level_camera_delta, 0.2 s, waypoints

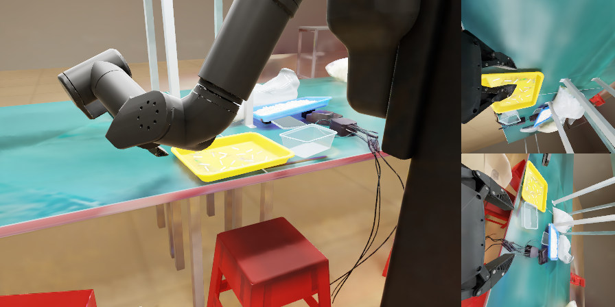R 481 235 1027, -54 58 61, 76 4 65, 108. L -173 357 929, 35 65 67, 69 -67 29, 44. Camera 448, 0 38 92, 100 0 0

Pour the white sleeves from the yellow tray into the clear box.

L503511507496499489499
